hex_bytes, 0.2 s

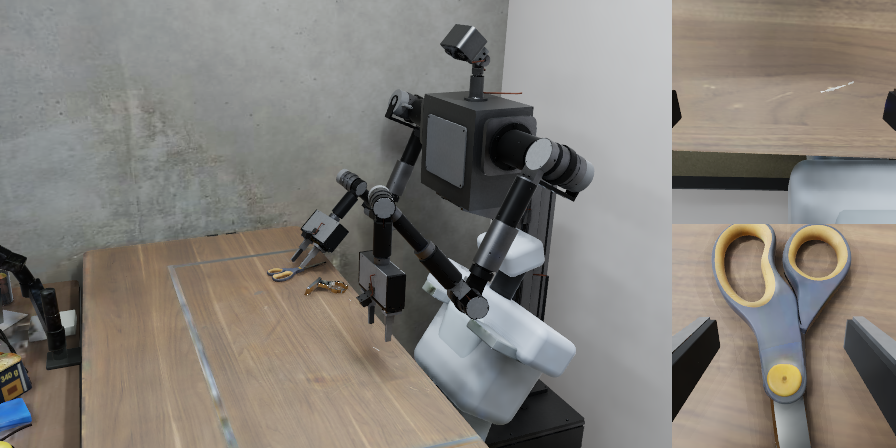R -112 803 1874, -63 69 -35, -49 0 87, 51. L 100 754 1373, -1 100 0, -37 0 93, 82. Camera 840, 0 34 94, 100 0 0

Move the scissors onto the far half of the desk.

7A980585B80080080065C800800800800800800000
